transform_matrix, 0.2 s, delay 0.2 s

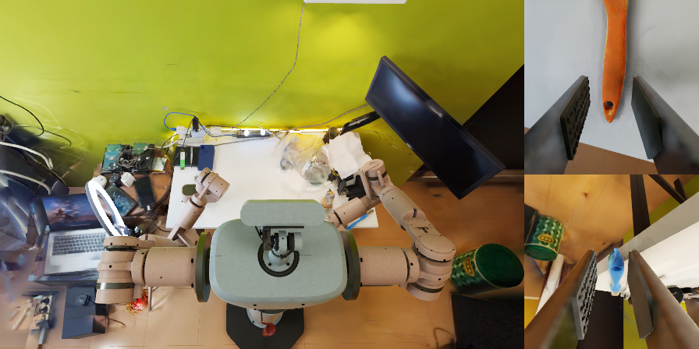R 252 -346 19, 36 -56 -75, 83 56 -2, 23. L 365 298 41, 7 21 -97, 13 -97 -20, 33. Camera -160 49 1291, 47 -2 -88, -1 -100 2
right matrix: -0.425 0.832 0.357 0.252 0.619 0.555 -0.556 -0.346 -0.660 -0.015 -0.751 0.019; gripper: 0.023
left matrix: 0.989 0.132 0.070 0.365 0.114 -0.970 0.213 0.298 0.096 -0.202 -0.975 0.041; gripper: 0.033

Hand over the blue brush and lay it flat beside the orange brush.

right matrix: -0.427 0.831 0.355 0.252 0.618 0.555 -0.556 -0.349 -0.660 -0.018 -0.751 0.019
left matrix: 0.989 0.132 0.070 0.365 0.115 -0.970 0.213 0.299 0.096 -0.203 -0.975 0.041
